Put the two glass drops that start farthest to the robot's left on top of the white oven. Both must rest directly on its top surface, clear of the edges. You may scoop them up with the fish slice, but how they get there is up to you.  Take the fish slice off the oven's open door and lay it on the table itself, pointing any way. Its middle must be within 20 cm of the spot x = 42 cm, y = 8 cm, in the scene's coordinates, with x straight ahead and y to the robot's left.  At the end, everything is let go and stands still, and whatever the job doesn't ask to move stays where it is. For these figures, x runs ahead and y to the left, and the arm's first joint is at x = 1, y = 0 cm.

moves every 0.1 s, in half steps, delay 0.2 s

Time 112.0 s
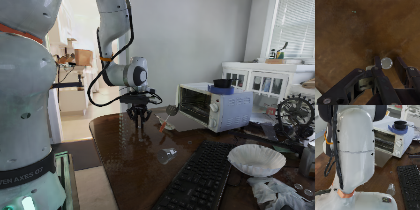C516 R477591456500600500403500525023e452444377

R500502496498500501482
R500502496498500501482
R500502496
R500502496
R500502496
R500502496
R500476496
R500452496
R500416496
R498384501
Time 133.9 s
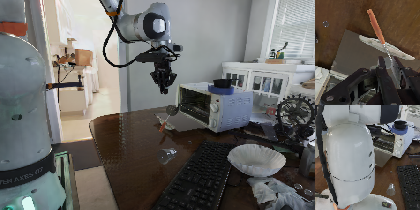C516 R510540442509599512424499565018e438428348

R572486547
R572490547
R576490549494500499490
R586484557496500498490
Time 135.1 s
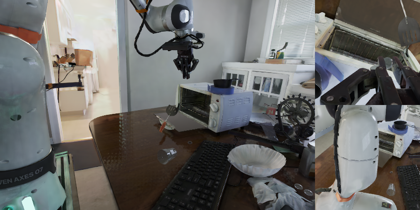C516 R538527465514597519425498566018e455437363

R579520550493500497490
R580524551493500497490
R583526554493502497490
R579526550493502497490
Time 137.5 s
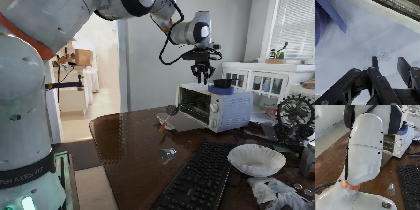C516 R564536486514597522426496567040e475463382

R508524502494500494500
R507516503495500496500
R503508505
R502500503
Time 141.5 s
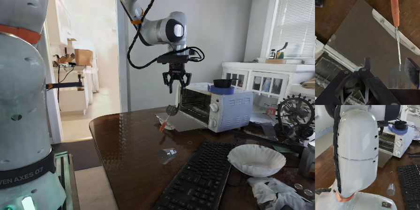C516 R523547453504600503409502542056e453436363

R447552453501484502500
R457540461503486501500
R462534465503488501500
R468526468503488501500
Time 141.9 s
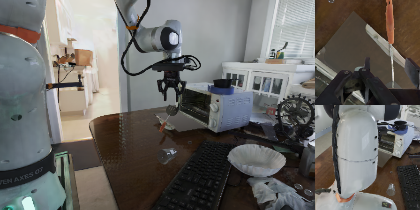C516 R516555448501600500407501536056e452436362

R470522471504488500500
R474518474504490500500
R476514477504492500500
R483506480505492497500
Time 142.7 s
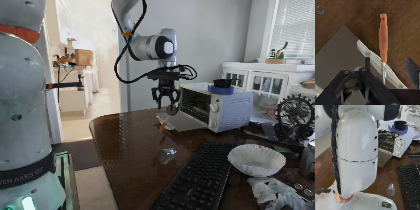C516 R510563443499600498405500531056e452435362

R487504482503492498500
R489502486505494497500
R494498490505494497500
R495494492505496497500
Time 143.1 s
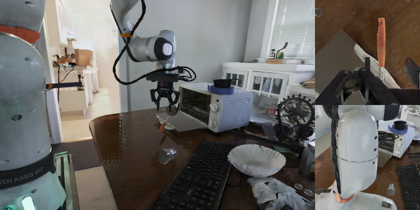C516 R509565442499600497404499529056e452435362

R495492492505496497500
R496492493505496497500
R496494490505496497500
R497494492
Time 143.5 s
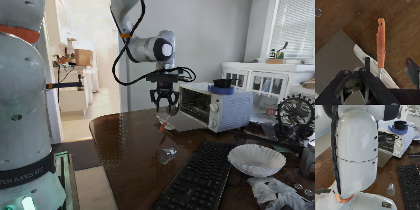C516 R508565442499600498404500528056e451435362

R498496494
hold
hold
hold
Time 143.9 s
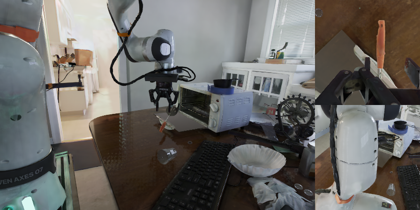C516 R508564440500600500404501527056e450434360

R502502503
R502502503
R502502503
R500502504
R500502504
R500502504
R500502504
R499532503501498502483
R499562503501496502483
R498562501501496502486
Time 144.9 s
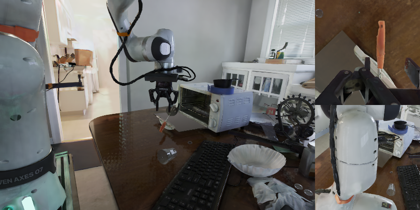C516 R508564440501600500404501527054e450434360

R499576498
R501580497498496501500
R502580496
R504580495
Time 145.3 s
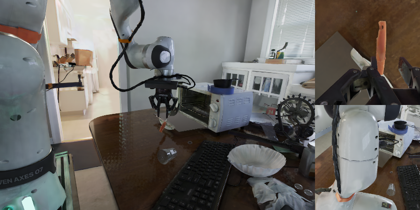C516 R507573441500600501403499525039e453436363

R507566496
R508554495
R510532496
R511516495
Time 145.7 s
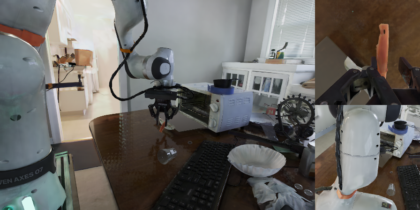C516 R506583441498600501403498524039e458440367

R512506497498500497462
R512502497498500497462
R512502497498500497465
R512502497498500497475
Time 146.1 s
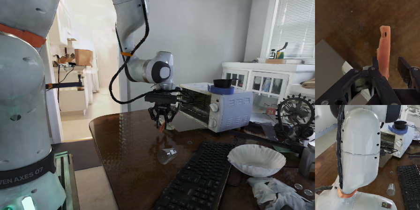C516 R506586441498600501403498524031e459442369

R511502498498500497482
R506502501498502497482
R501502502499502498482
R498502504
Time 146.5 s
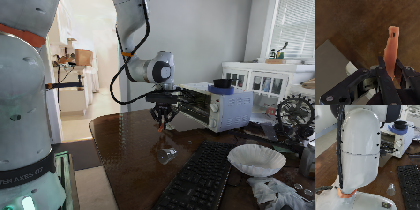C516 R508586440499600500403499523018e459442369

R497502502
hold
hold
R487482494
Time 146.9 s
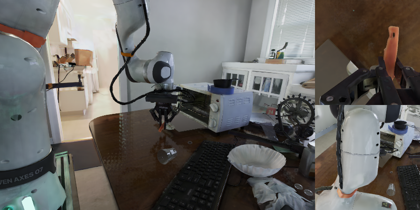C516 R508586440500600500403500524018e459442369

R475462487
R462438477
R448414466
R452422464
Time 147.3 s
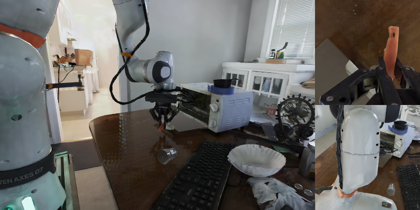C516 R507585441500600500403500524018e458441368

R458438467
R466460472
R472478478
R480486484
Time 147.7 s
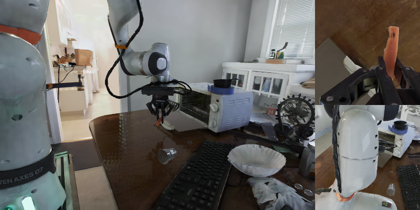C516 R504577439502600500403502524018e453437364

R490490492
R501492497
R504496500
R506498501
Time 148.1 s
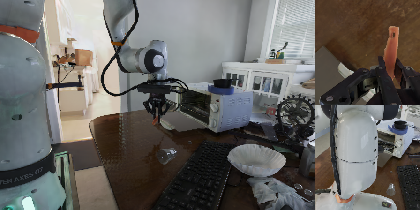C516 R500575436500600499403500525018e450435361

R504502502
R502502503
R500502504
R500502504
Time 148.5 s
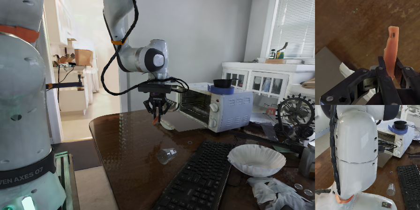C516 R501575436500600500403500525018e450434361

R502502503
R502502503
R502502503
R502502503
R494502475500490500490
R485502446500480500490
R485502446500482500490
R479496428502480499490
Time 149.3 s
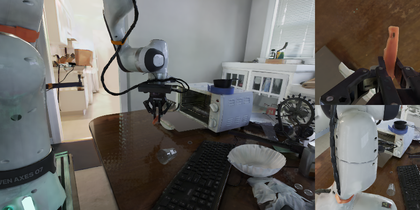C516 R500575435500600500402500522018e450434360

R473492420503476498490
R467490410504472495490
R473490427504478495490
R471490424506476494490
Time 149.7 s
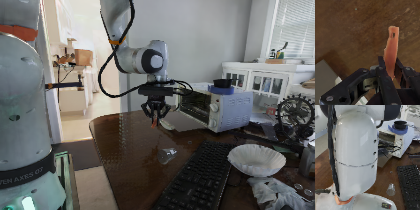C516 R498576426498600498401498511018e448432357

R472490421506474494490
R474492422506474494490
R476498425504474495490
R481502432504474495490
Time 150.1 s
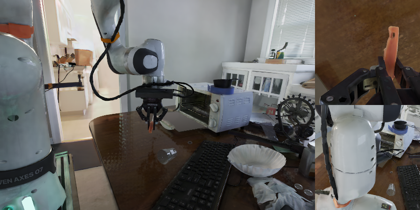C516 R494576415498600498400498498018e443430351

R484520441506482494490
R488534451506490494490
R494530464504496495490
R499534479504498495490
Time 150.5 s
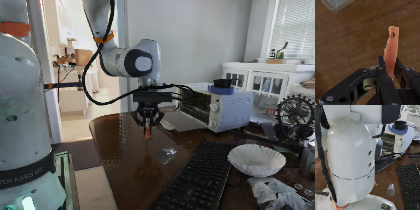C516 R491578406498600498401498486018e439428348

R505536492
R508540497
R510538496
R511534498
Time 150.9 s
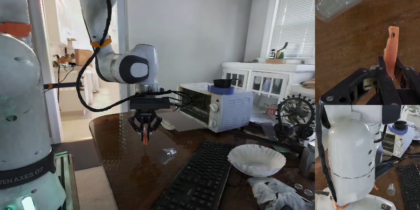C516 R489583403499600499401499485018e441429349

R512530497
R513526499
R513522499
R513522501
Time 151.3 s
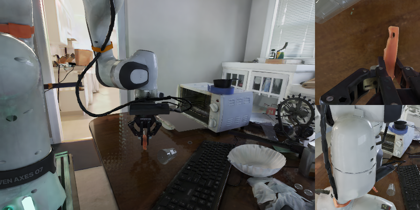C516 R489587403498600499401498485018e444430351

R513522501
R514518503502502496522
R514514503502502496522
R512508504502502496522
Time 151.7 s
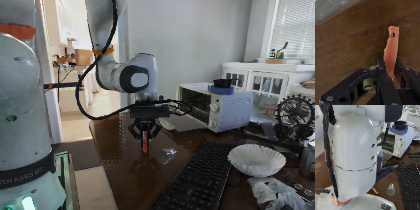C516 R489589402498600499401498484018e447431353

R512506504502502496513
R512504504
R512504504
R510506501
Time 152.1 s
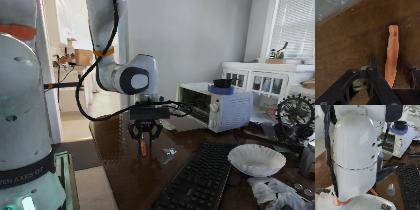C516 R489590402499600500401499484040e448431354

R507506500
R503504501
hold
hold
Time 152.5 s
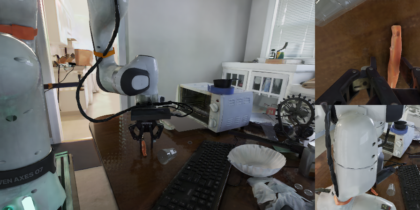C516 R490591402500600501401500485040e448432354

hold
hold
hold
hold
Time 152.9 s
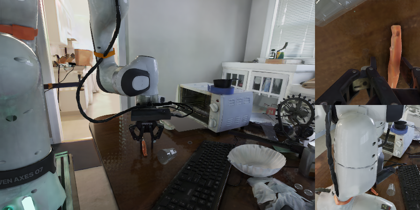C516 R490591403500600500401500485040e449432354

hold
R498470501498500501520
R498442501498500501520
R496402505503500501540
R492368510506500501537
R485348521514498503527
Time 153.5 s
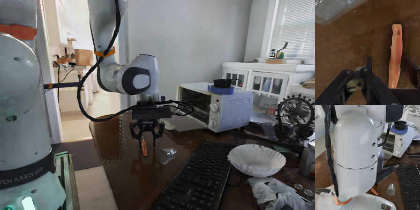C516 R491589403500600500401500485057e446431353

R478340528521496503518
R473350531525494506509
R472364527525494506500
R473388522520496506500
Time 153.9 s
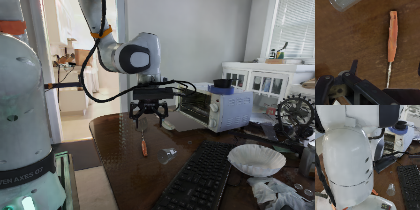C516 R492570407500600506401501487089e433427342

R476406518519496507500
R477438512513496506500
R480464506509494506500
R479482501506494506500
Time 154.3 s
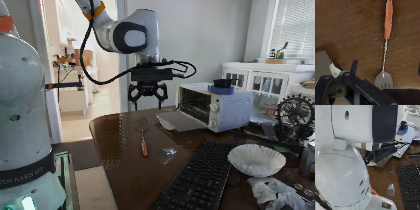C516 R491554411500599516401502487089e422426331

R481492500504494507500
R481494500504496507500
R483494499504496507500
R486494500503496505500
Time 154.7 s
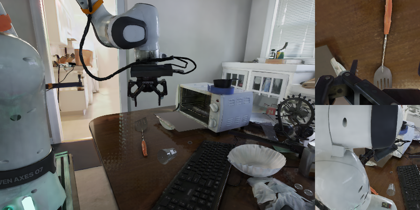C516 R491551412500598517401502486089e420426328

R490494499
R494496499
R496498498
hold
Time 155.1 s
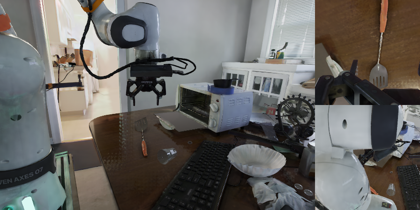C516 R489551412497598519401500485089e420426327

R499504498
R501504497
hold
hold
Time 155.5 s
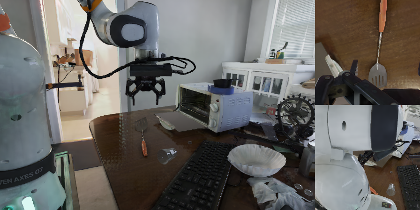C516 R489550412497598519401500484089e419427327

hold
hold
hold
hold
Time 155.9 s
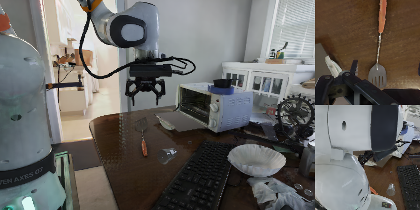C516 R489551412497598519401500484089e419427327

hold
hold
hold
hold
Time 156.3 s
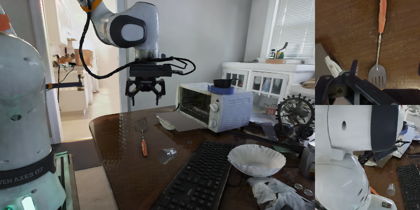C516 R489551412497598519401500484089e419427327

hold
hold
hold
hold
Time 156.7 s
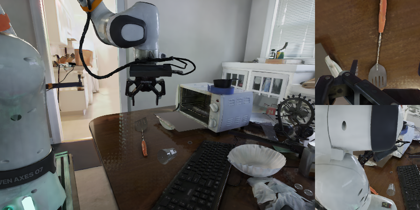C516 R489551412497598519401500484089e419427327

done
